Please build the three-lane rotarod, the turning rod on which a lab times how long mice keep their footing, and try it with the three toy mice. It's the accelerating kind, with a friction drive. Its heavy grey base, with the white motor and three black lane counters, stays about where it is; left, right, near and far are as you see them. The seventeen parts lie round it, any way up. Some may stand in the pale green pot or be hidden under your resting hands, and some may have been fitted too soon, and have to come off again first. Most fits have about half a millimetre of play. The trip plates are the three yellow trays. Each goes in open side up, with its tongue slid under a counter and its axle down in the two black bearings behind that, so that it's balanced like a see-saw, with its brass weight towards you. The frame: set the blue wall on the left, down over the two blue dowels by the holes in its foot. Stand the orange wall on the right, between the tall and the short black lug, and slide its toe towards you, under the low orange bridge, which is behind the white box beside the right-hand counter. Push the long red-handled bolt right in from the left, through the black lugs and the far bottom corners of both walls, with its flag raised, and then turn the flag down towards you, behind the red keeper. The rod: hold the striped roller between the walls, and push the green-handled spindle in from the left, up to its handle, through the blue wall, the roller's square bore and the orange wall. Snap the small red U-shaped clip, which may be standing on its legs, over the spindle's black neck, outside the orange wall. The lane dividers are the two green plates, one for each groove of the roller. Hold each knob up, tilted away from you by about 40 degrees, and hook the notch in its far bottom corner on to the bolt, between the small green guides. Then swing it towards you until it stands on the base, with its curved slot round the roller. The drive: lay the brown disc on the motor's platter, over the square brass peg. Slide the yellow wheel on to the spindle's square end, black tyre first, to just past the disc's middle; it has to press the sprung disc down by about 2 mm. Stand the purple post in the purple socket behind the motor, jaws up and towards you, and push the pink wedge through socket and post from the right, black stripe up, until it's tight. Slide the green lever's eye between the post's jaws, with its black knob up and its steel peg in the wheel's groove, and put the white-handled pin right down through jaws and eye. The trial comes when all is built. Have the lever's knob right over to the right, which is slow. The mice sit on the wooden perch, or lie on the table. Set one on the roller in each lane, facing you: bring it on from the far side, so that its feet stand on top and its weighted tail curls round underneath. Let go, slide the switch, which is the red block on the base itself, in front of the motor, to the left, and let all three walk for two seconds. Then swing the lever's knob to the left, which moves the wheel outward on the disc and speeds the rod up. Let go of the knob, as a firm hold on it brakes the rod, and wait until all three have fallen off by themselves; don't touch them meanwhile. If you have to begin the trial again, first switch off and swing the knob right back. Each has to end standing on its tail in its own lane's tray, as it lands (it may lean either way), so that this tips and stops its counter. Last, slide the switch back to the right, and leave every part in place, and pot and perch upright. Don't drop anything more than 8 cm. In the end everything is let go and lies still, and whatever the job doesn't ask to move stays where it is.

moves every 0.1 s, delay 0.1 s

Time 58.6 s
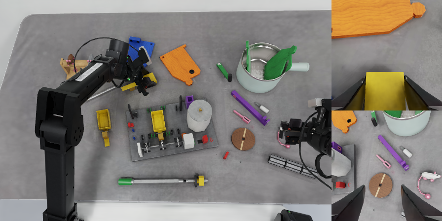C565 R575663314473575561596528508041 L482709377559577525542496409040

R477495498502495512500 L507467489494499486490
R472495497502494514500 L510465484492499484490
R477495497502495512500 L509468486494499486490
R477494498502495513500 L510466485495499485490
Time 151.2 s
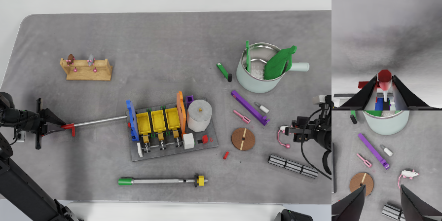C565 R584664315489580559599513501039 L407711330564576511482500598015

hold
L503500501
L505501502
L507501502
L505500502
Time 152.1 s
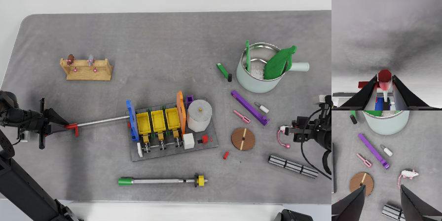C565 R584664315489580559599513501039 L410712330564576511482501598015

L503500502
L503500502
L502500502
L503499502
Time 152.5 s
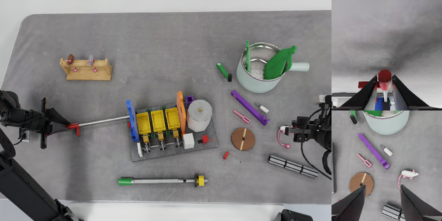C565 R584664315489580559599513501039 L411712330564576511482501598015

L505498502
L507498502
L507499503
L507500503
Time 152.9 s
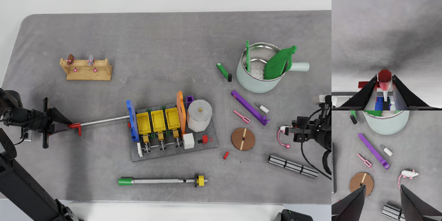C565 R584664315489580559599513501039 L413712331564576511482501598015

L508500503
L508500502
L508500503
L507499503
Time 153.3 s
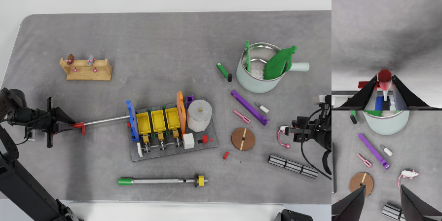C565 R584664315489580559599513501039 L416712331564576511482501598015

L507499503
L507500502
L508500503
L508500503
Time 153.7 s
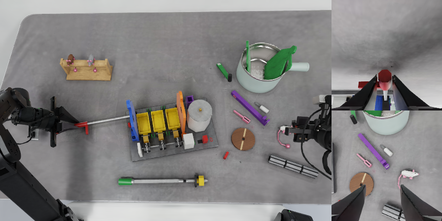C565 R584664315489580559599513501039 L418712332564576511482502598015

L507500503
L507500503
L507500503
L507500503
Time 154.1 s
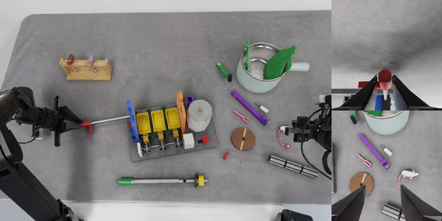C565 R584664315489580559599513501039 L421712332564576511482501598015

L507500502
L506500502
L506500502
L506500503
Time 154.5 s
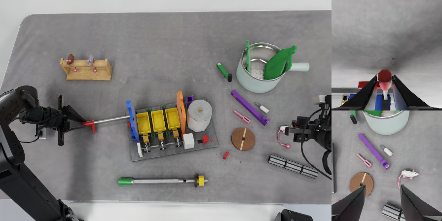C565 R584664315489580559599513501039 L424712333564576511481502598015

L507500503
L507500503
L507500503
L507500503
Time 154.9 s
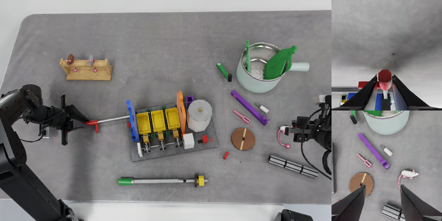C565 R584664315489580559599513501039 L427712333564576511481502598015

L507500503
L507500502
L507500502502501501490
L507500503
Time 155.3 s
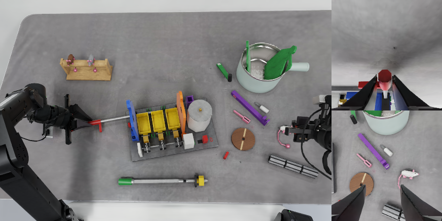C565 R584664315489580559599513501039 L430711334564576511481501598015

L508500503
L508500502
L508500502
L507500502
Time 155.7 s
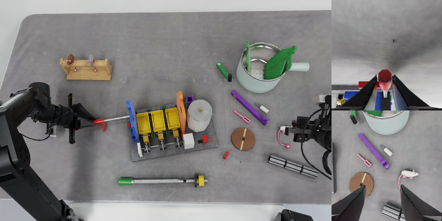C565 R584664315489580559599513501039 L433711335564576511482500598015

L508500502
L508500502
L506500502
L506500502
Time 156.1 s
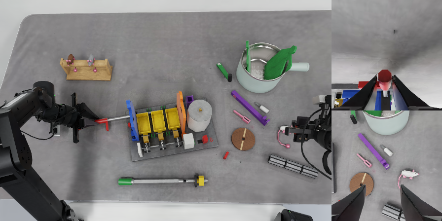C565 R584664315489580559599513501039 L436711335564576511482501598015

L507500502
L508501502
L507501502
L507500502
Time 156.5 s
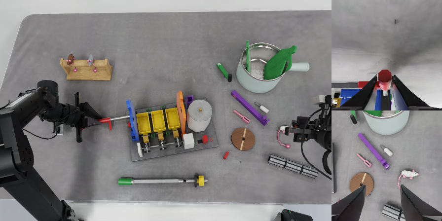C565 R584664315489580559599513501039 L438711336564576511482501598015

L507500502
L508500502
L508501502
L508500502
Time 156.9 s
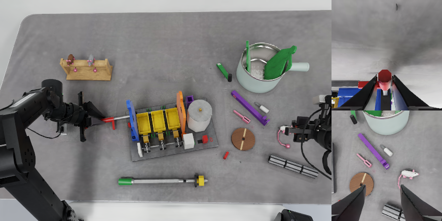C565 R584664315489580559599513501039 L441711336564576511482501598015

L507500502
L507501502
L507501502
L507501502
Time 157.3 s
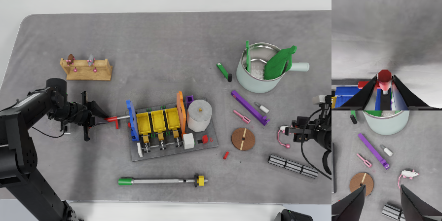C565 R584664315489580559599513501039 L444711337564576511482501598015

L508500502
L508500502
L508501502
L506501501
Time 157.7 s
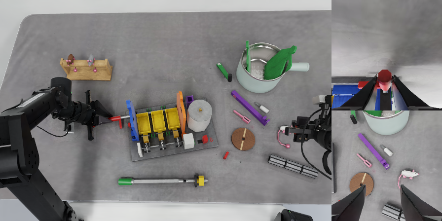C565 R584664315489580559599513501039 L447711337564576511482500598015

L505501501
L505501501
L505501502
L505501502
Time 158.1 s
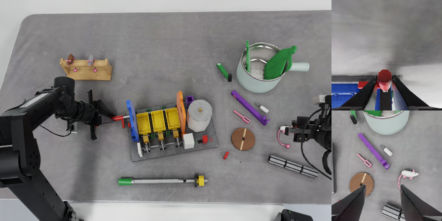C565 R584664315489580559599513501039 L449711338564576511482500598015

L504501501494500499490
L503501501488500498490
L502501500484500497490
L501501500484500497490
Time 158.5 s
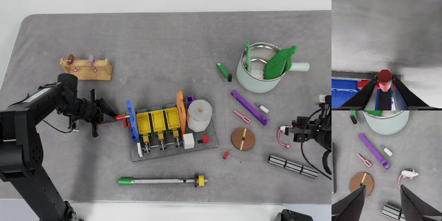C565 R584664315489580559599513501039 L450711338565576504482510598015

L502501500484500497490
L502501500484500497490
L502501500484500497490
L502501500484500497490
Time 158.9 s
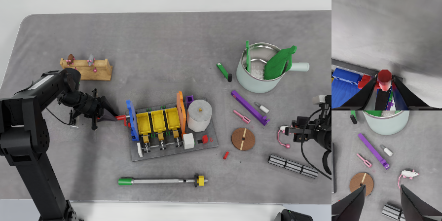C565 R584664315489580559599513501039 L451711338568572488483532593015

L502501500484500497490
L502500500483500497490
L504500500489500498490
L507501501496500499490
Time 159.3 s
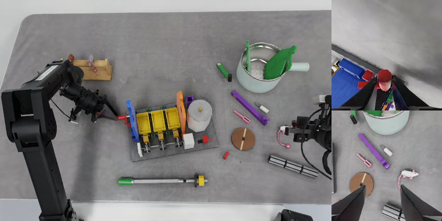C565 R584664315489580559599513501039 L452711338570566473485551585015

L508501501
L509501501
L506501501
L506501501
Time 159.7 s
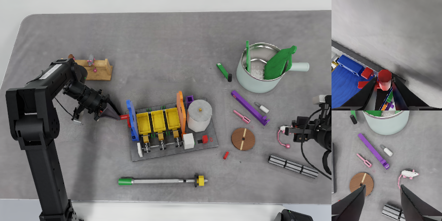C565 R584664315489580559599513501039 L454711339570565472485552584015

L507501501
L509501501
L509501501
L506501501
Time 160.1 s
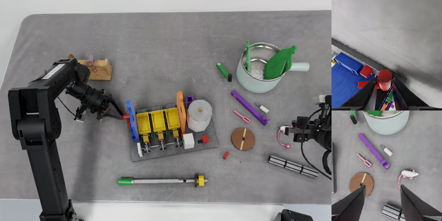C565 R584664315489580559599513501039 L456711339570565472485552584015

L505501501505499500490
L504501501511500502490
L504501502515500502490
L503501502516500503490
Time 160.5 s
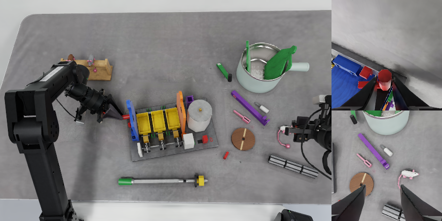C565 R584664315489580559599513501039 L456711339569569478484544588015

L503501502517500503490
L503501502518500503490
L503501501519500503490
L502501501519500504490
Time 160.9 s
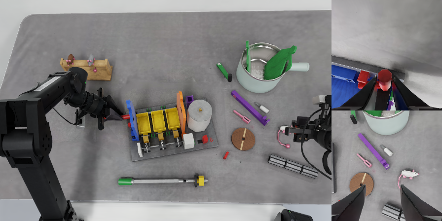C565 R584664315489580559599513501039 L456711339567574494482523596015

L502501502518500504490
L502501502518500504490
L502501501512500502490
L502501502505500501490
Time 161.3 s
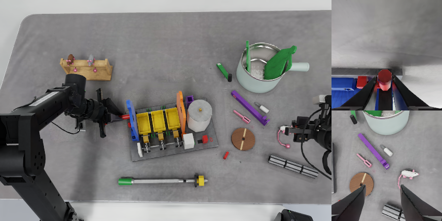C565 R584664315489580559599513501039 L456711339564576511482501598015

L502502502
L502502501
L502502501
L502502501
L502501501
L502501501
R500500500500500500517 L501501501
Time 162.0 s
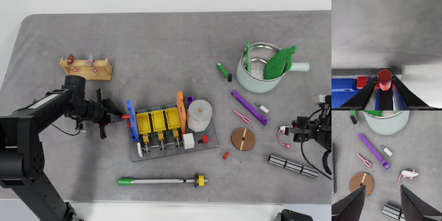C565 R584664315489580559599513501039 L456711339563576513481499598015

R500500500500500500517 L500501500
R500500500500501500510 L500501501500500500516
L500501501500500500516
L500500500500500500513
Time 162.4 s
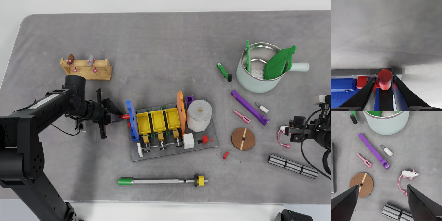C565 R584664315489580559599513501056 L456711339564576512482499598022

hold
L498500501
L498500501
hold
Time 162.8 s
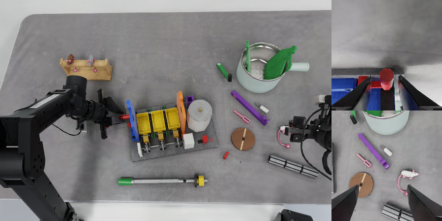C565 R584664315489580559599513501056 L457711339564576512482499598029

R490506495499492498500 L494494500
R481513490498484496500 L490489499
R475517486498480495500 L487484497
R473518485498479495500 L488483496
R474517486498479495500 L486480488501503500500
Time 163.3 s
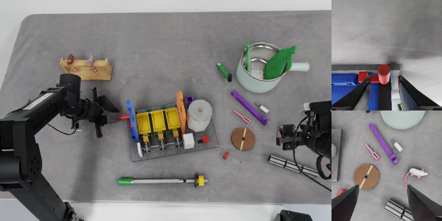C565 R577668312483581556598508518056 L453708339563576513480500598029

R476516487497480495500 L483476480502504500500
R484512490498486497500 L487481482501504500500
R486511491498488497500 L495491474501504499519
R484511490498487497500 L501496466501505499519
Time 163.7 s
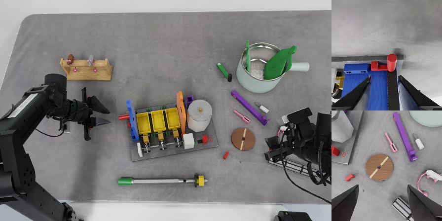C565 R570673309476583550593504538056 L447701333563576513483498599033

R483512490498486497500 L501495463501504499510
R483512489498486496500 L504499464502504499500
R483512489499486496500 L506503463502504499500
R484512490499487496500 L508504464502505499500
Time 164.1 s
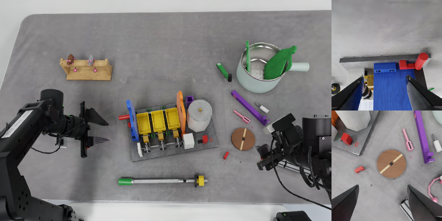C565 R563677305471585543585502553056 L448700319565575510487498599047

R484512491499487496500 L508505466502505499500
R483512491499486496500 L510506465502504499500
R484512491498486497500 L510506466503504499500
R484512491498486497500 L510506467503504499500
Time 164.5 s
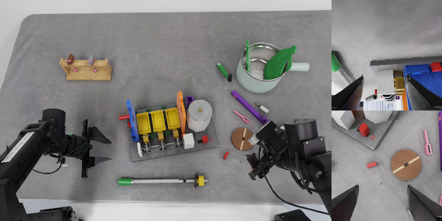C565 R556681302468587537574499567056 L451703305566575508491497600047

R483512490499486496500 L510506466503505499500
R483512490499486496500 L510505467502504499500
R481513489499484496500 L508504466502504498500
R478515488498482496500 L508504463502504498500
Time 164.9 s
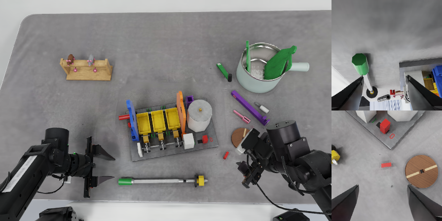C565 R550685299466589529561497579056 L454706292567574507496494600047

R486511491499488497500 L505502475501503499500
R485511491499487497500 L503499490
R481514489499484496500 L501498499
R476517486498480495500
